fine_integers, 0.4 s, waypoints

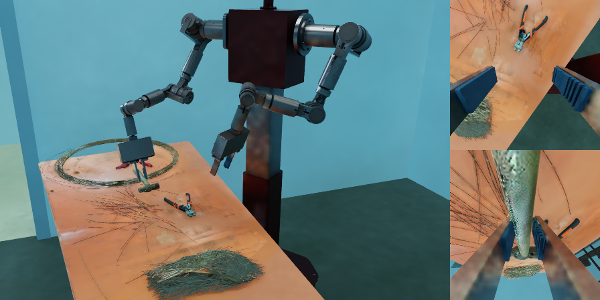R 343 -390 97, 9 32 -94, -88 47 8, 22. L 321 12 228, 0 -38 -93, -100 0 0, 74. Base. Head -33 57. Camera 1516 881 839, -77 -54 -34, -58 82 0
34328,-38988,9688,-14623,24815,3427,2165,32091,1236,22781,20082,-20115,3980,7400,0,0,0,-5684,9982

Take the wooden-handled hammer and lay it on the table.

35898,-23130,12592,-17315,23024,3751,0,32090,1234,22786,20063,-20128,3982,7400,-1,0,2,-5659,9983
